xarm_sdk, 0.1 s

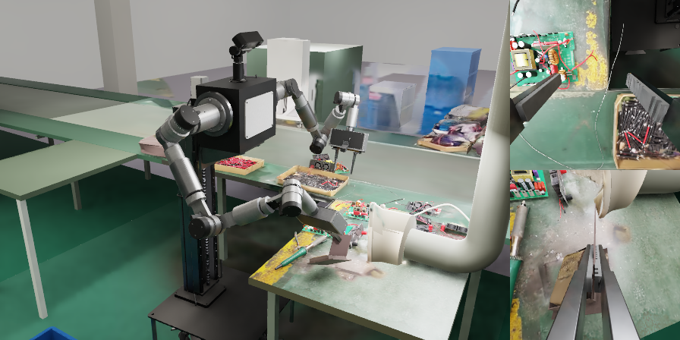R 555 -167 133, 29 59 -75, 94 -31 12, 2. L 388 386 169, -3 -25 -97, -100 6 1, 70. Base. Camera 950 -1443 851, -45 82 -34, 88 48 0
right.set_servo_cartesian([555.4, -166.9, 133.2, 170.9, -40.3, 77.8])
right.set_gripper_position(22)
left.set_servo_cartesian([387.7, 386.0, 169.1, 179.2, -14.7, -93.2])
left.set_gripper_position(647)
base.move(0.0, 0.0, 0.0)

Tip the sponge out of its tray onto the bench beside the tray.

right.set_servo_cartesian([560.5, -145.4, 139.3, 156.3, -30.5, 83.9])
right.set_gripper_position(0)
left.set_servo_cartesian([387.9, 386.3, 169.1, 179.2, -14.7, -93.1])
